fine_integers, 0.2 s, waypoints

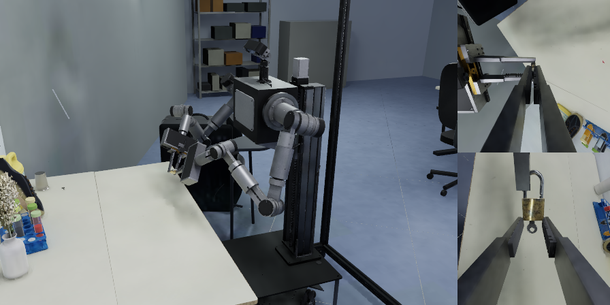R 499 -19 139, 42 58 -70, 86 -1 51, 23. L 481 25 152, 29 -81 -52, 41 59 -69, 3. Base. Head 0 52. Camera 842 1688 854, -31 -89 -34, -94 33 0
49939,-1943,13938,-18297,-21687,-11960,2302,48144,2461,15238,3431,23708,-11983,335,0,0,0,-4,9083

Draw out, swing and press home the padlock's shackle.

49643,-1529,13941,-18230,-21502,-11938,0,48360,1958,14916,3449,23685,-11999,0,-4,8,-5,0,9066
